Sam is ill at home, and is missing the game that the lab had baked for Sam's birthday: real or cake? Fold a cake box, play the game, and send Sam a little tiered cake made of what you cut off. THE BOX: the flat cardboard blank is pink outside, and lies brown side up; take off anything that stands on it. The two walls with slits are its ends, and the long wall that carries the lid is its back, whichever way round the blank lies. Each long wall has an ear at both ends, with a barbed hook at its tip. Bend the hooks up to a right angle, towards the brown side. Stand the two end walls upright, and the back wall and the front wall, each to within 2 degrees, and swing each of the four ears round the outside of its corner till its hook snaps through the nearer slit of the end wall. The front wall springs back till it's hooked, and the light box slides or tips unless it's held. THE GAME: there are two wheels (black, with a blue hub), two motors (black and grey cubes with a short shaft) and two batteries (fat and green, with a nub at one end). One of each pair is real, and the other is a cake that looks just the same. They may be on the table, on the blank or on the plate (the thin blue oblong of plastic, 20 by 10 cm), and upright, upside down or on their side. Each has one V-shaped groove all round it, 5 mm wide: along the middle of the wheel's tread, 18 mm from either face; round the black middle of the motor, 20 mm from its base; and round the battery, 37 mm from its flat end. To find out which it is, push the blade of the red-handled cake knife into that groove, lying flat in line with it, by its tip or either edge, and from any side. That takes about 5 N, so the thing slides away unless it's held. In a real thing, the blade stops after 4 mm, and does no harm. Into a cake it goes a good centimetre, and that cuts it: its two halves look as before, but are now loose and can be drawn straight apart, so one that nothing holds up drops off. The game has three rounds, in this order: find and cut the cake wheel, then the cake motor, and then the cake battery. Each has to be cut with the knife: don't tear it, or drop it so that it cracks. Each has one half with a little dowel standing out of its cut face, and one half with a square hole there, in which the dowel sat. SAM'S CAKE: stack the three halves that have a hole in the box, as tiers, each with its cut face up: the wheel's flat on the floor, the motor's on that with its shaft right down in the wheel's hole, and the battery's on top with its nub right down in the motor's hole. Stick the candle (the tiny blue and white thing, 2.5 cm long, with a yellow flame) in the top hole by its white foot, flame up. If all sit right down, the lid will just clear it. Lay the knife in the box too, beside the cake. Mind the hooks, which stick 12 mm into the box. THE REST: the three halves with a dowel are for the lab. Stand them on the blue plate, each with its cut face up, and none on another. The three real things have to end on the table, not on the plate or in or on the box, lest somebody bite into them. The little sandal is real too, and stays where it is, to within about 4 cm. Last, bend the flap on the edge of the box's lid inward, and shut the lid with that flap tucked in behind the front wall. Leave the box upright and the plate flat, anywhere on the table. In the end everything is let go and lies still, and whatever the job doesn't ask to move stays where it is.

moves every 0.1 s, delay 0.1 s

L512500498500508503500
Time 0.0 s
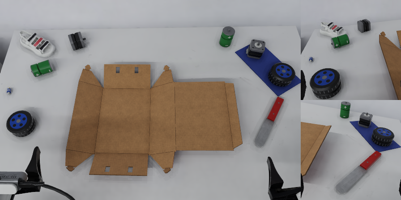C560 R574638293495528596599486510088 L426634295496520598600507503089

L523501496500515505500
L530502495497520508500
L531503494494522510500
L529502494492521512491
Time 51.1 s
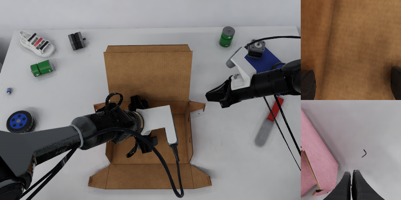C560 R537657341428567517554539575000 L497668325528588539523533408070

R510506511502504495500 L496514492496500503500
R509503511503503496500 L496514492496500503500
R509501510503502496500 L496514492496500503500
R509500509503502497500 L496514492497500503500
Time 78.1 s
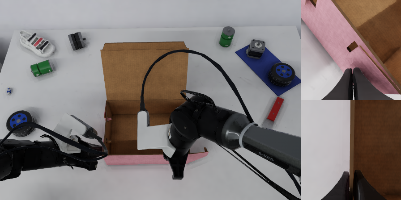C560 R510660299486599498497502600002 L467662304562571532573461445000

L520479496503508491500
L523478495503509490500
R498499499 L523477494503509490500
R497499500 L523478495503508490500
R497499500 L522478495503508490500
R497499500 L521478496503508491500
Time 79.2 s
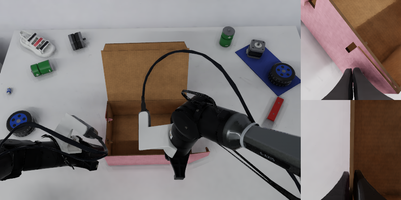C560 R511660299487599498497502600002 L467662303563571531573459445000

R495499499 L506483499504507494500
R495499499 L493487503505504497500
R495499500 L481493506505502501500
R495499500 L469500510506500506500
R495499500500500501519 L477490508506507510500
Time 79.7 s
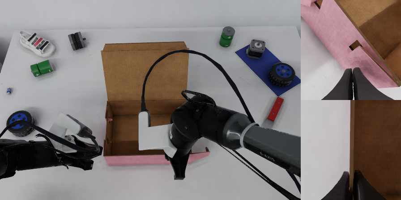C560 R511660299487599498497502600002 L464661304565569532572458445000

R496499499500500501519 L490478504507516512500
R497499500500500500512 L500469501506521513514
R499497501 L505466498506523513507
R501486502500501504500 L508467496505522514505
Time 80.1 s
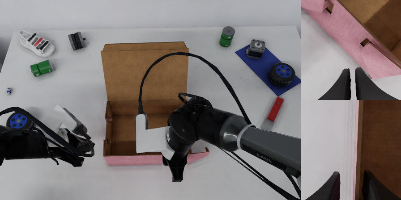C560 R509661298486599497495502600019 L461656305560575526567469432006

R503475503500501508500 L510469496506521514500
R505466502500501511500 L512472497507520514507
R506462501500501512500 L514474499508520514505
R511468489498504511500 L518477500509520514507
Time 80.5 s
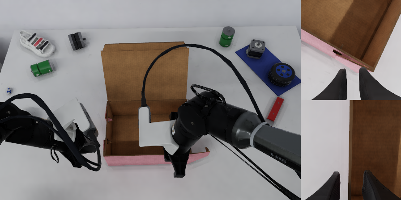C560 R509654300477597499496501600019 L465648302555583511550479416012

R515475477495508509500 L520480500509519514505
R523482472493512509495 L520486501509517512508
R530486471492514509495 L520490502509516511506
R528490477493513508500 L515492505509512508500
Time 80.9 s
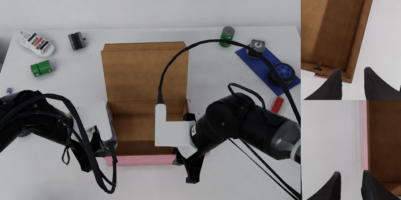C560 R514646293467594498503504600017 L473645299544590502530487406022

R531496483493513508495 L514496507509512508500
R535502487492514508495 L515500508510513508500
R532504490493512507500 L514500509510512507500
R530511494492512508500 L510501511510510505500
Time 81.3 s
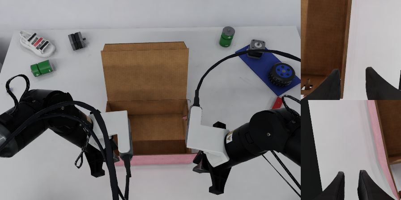C560 R526644289458591499519510598011 L478647296534594496515490402023

R531518498492512509500 L507501513510508504500
R527518500492511508500 L505499514510507503500
R519519503492509508490 L504495516510504501500
R512519505493508508490 L503491517510502499500
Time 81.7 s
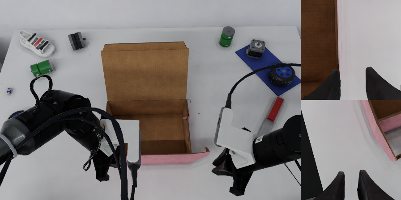C560 R536649289452588501531516594006 L479650295527596493506491401023

R508520504492507508500 L503490517510501498500
R506518504493507507500 L503489516510500497500
R504514502493506506500 L503489516510500497500
R501512501494505505500 L503490513509500498500
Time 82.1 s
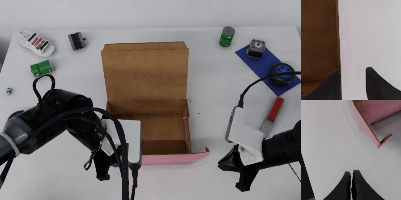C560 R540654292447585503537520591000 L479650296526596494505492400023

R499511499493504505500 L502492510507500498500
R498511499493504505500 L501495506504500499500
R498510498493504505500 L501498503
R498510498493504505500 L501499502
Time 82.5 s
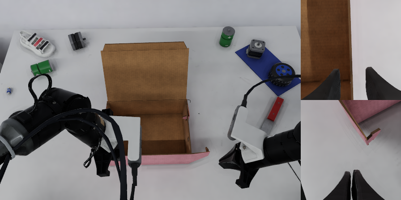C560 R541657294445583504540522589000 L480648298528596499505498400023

R498510498493504505500
R497507496494503505500
R496504494494502504500
R496503493494501504500
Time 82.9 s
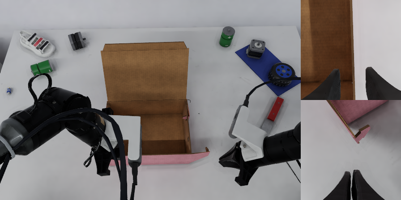C560 R542659296444583505542523588000 L480648299528596500505499400023

R496502492494500504500
R496502492494500504500
R495502492494500504500
R495501492495500504500
